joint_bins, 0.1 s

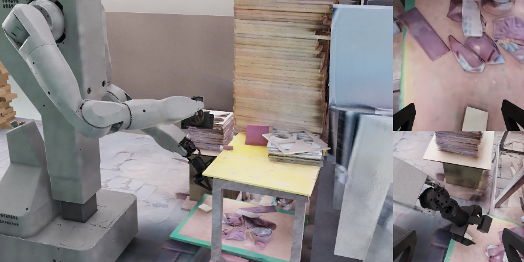R joints -46 -20 72 82 -21 -22 48, 502 204 652, -15 76 -63, 98 19 0, 89. L joints -1 15 -10 -64 8 17 11, 557 273 344, 68 -17 -72, -24 -97 0, 89. Torso joints -480. Base. Camera 1043 -1568 1307, -28 90 -34, 96 30 0

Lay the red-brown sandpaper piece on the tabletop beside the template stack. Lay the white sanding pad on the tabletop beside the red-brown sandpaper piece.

128 128 128 128 128 128 128 253 128 128 128 128 128 128 128 253 128 132 126 128
